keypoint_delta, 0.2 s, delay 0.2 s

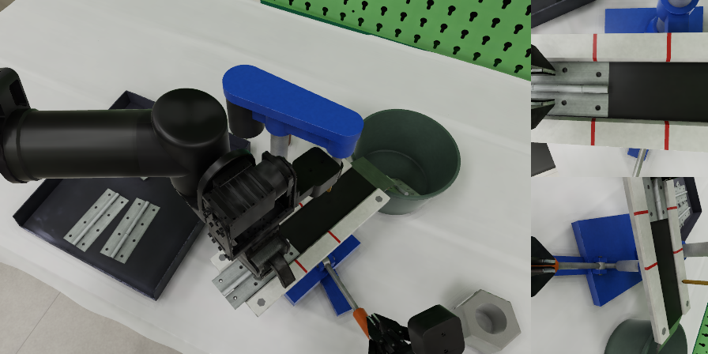R 163 652 133, -30 64 70, 92 0 39, 0. L -15 603 214, 0 100 0, 66 0 -75, 22. Camera 772, 0 86 52, 100 0 0

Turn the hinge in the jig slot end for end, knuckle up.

R500500500500500500500500500 L501506499486499516516499483
